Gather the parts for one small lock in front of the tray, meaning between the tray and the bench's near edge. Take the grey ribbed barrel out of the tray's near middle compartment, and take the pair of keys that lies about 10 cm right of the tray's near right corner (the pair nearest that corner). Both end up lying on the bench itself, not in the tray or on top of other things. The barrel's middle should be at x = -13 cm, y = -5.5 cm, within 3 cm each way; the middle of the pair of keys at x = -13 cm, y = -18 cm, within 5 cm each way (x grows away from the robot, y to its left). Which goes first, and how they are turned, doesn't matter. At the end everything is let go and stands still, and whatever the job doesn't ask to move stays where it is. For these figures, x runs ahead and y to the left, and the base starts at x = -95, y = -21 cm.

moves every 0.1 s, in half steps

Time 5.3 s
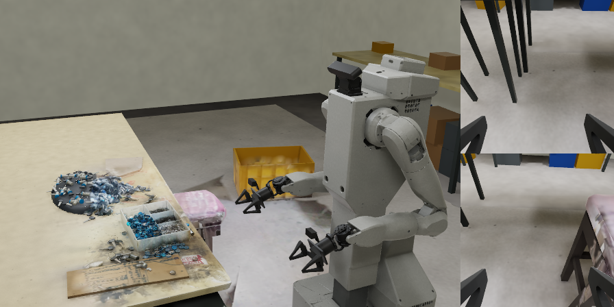C520 R512752774413536465462499592089e662742827 L562754658414536463461502592089e706741725 E500533

B505500500 E501499
B510500500
R502504501 B515500500
R500504500 B518500500
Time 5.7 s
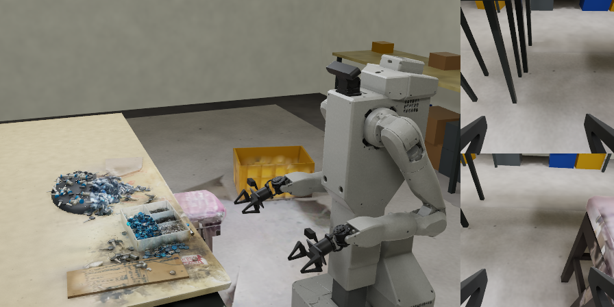C520 R510752773413535465462499592089e660742827 L560754657414536463461502592089e704741724 E500533

B519500500
B519500500
B519500500
B519500500
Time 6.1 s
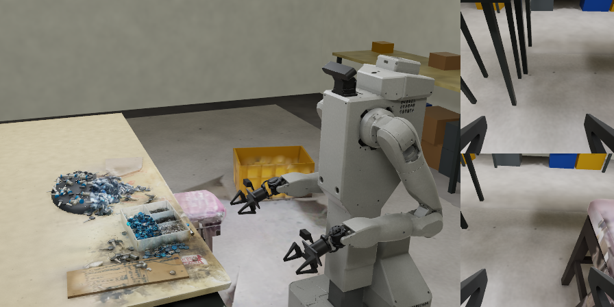C520 R506752771413535465462499592089e655742825 L555754655414536463461502592089e700741722 E500533

B519500500
B519500500
B519500500
B519500500
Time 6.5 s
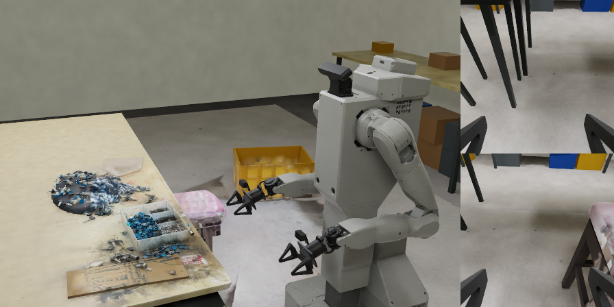C520 R501752769413535465462499592089e651742823 L551754653414536463461502592089e695741721 E500533

B520500500
B520500500
B520500500
B519500500
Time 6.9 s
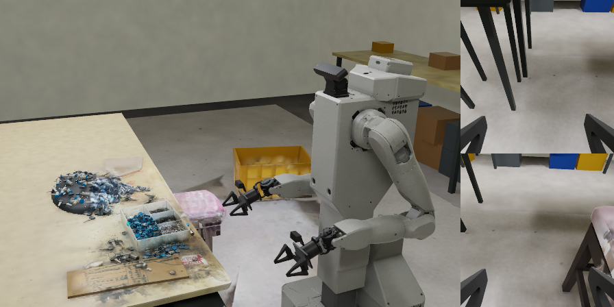C520 R496752767413535465462499592089e646742821 L546754651414536463461502592089e691741719 E500533

B519500500
B519500500
B519500500
B519500500
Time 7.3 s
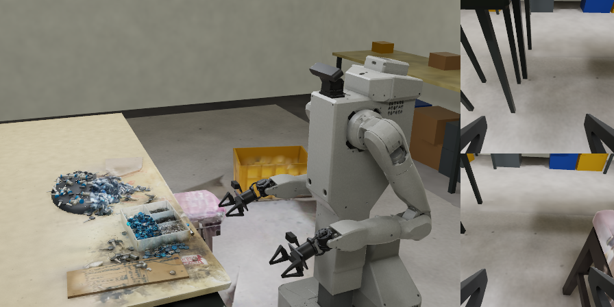C520 R492752766413535465462499592089e642742819 L542754650414536463461502592089e686741717 E500533

B519500500
B519500500
B520500500
B520500500
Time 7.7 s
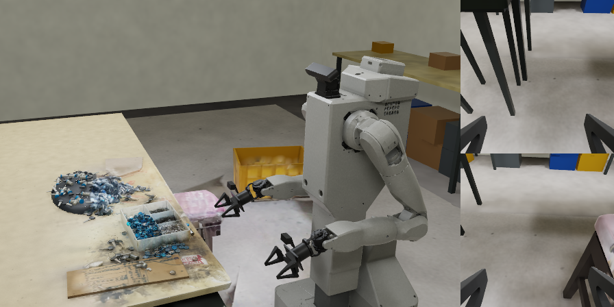C520 R488752764413535465462499592089e637742818 L537754648414536463461502592089e682741715 E500533

B520500500
B519500500
B519500500
B519500500
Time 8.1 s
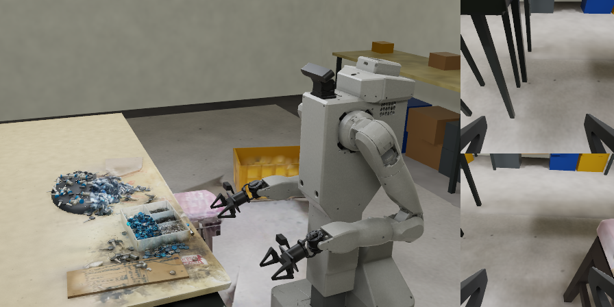C520 R483752762413535465462499592089e633742816 L533754646414536463461502592089e677741713 E500533

B519500500
B519500500
B519500500
B519500500
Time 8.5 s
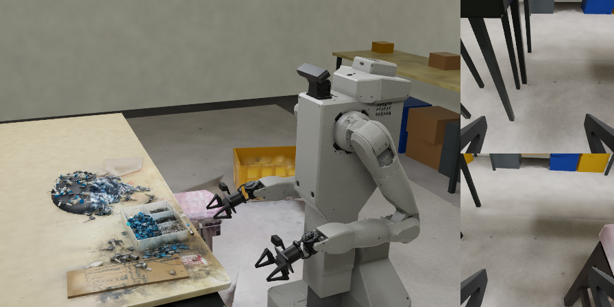C520 R479752760413535465462499592089e628742814 L528754644414536463461502592089e673741711 E500533

B519500500
B520500500
B520500500
B520500500
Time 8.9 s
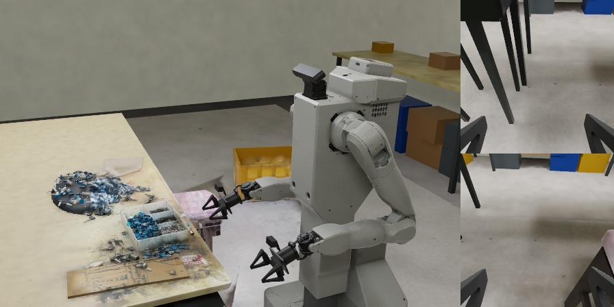C520 R474752758413535465462499592089e624742812 L524754642414536463461502592089e668741710 E500533

B519500500
B519500500
B519500500
B519500500
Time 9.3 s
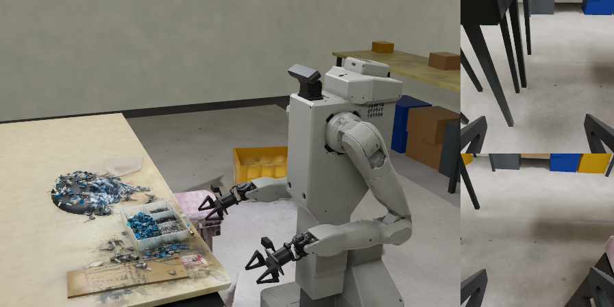C520 R470752756413535465462499592089e619742810 L519754640414536463461502592089e664741708 E500533

B519500500
B519500500
B519500500
B520500500
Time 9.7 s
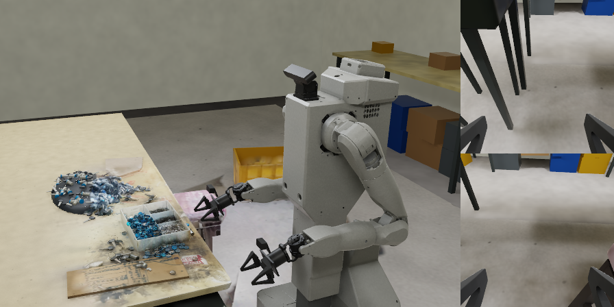C520 R465752755413535465462499592089e615742808 L515754638414536463461502592089e659741706 E500533

B520500500
B520500500
B514500500
B509500500
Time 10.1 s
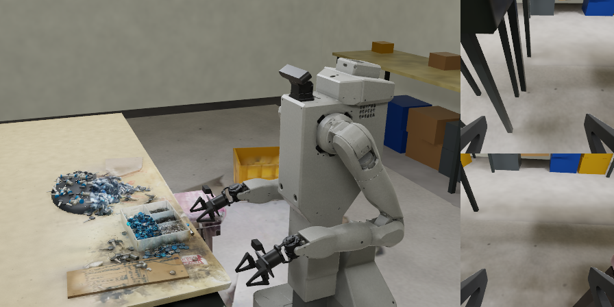C520 R461752753413535465462499592089e611742807 L511754637414536463461502592089e655741704 E500533

hold
hold
hold
hold
L491486518492514499500
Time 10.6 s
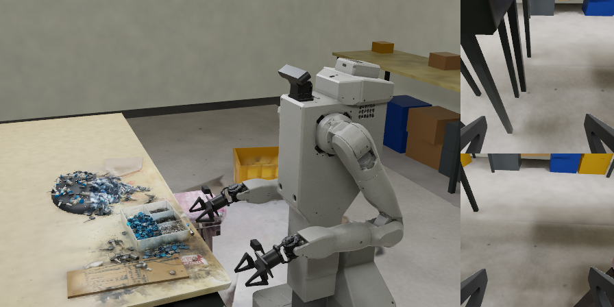C520 R460752753413535465462499592089e610742806 L510754637414536464462502592089e655741702 E500533

L482470534481528499500
L477460540475534498495
L479458537475534498495
L476458538476534496494
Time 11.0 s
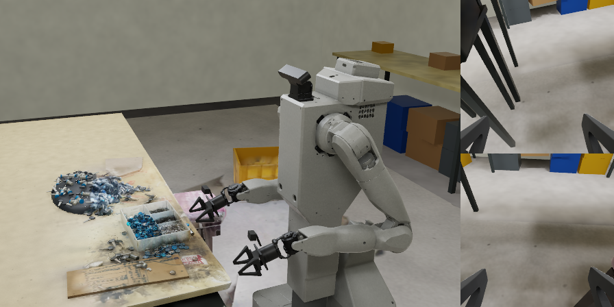C520 R460752753413535465462499592089e610742806 L506748644409534476480514597085e659740691 E500533

L475456540476534496500
L475454540475532498495
L475456540475534498500
L475456540476534496494
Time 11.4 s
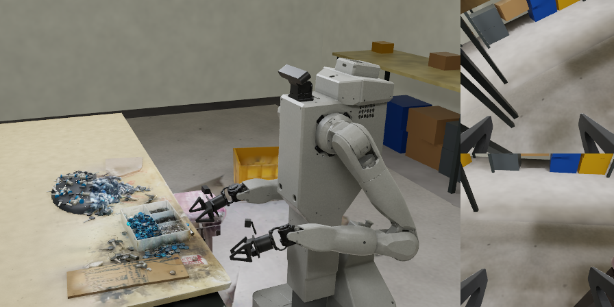C520 R460752753413535465462499592089e610742806 L501739654406534496507532594078e658739671 E500533

L477454536476532496500
L475452540476532496495
L474454541476534496500
L473452539476534496495
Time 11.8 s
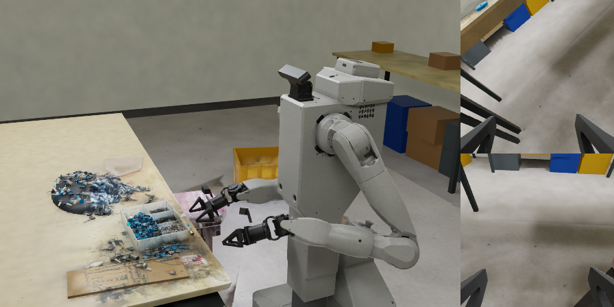C520 R460752753413535465462499592089e610742806 L497732663408538513530545584072e652736652 E500533

L475450535473532498500
L474450537473532498495
L475450540474532496500
L474448537474530496495
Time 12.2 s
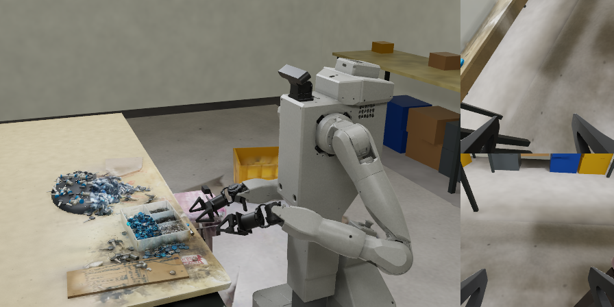C520 R460752753413535465462499592089e610742806 L492724672414545526550556567066e640732635 E500533

L471444538473532498500
L472444542472534495495e399466420
L471440544470536494500e387462423
L467434549468538493495e371458425
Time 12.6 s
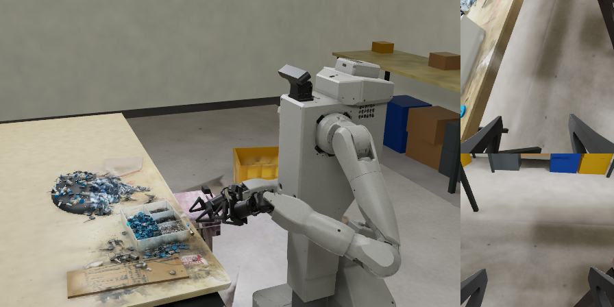C520 R460752753413535465462499592089e610742806 L489717680422551535562561549060e626728624 E500533

L465432555464540492500e352452429
L462426560461544490495e333444434
L458420565457548489500e311436438
L450416568451550487495e287424445
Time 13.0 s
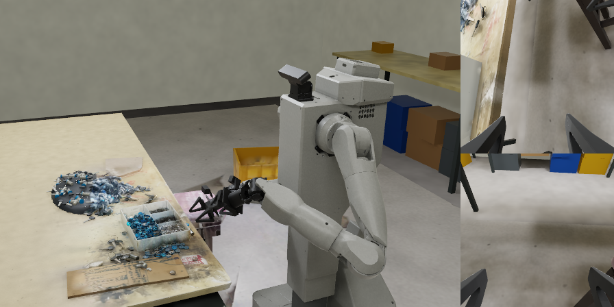C520 R460752753413535465462499592089e610742806 L487711686428557540569564534054e613725618 E500533

L442408573446552484500e263412455
L431404580443556481495e237398466
L424406579441554480500e232390479
L428410574443550481500e247390485
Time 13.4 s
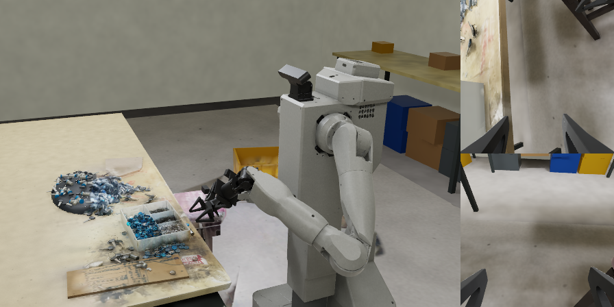C520 R460752753413535465462499592089e610742806 L482706691438566542577563515048e596719614 E500533

L437420563450544484500e280396488
L428422566444546479500e263378498
L416424569439546475500e250358510
L402430575434548471493e236336522
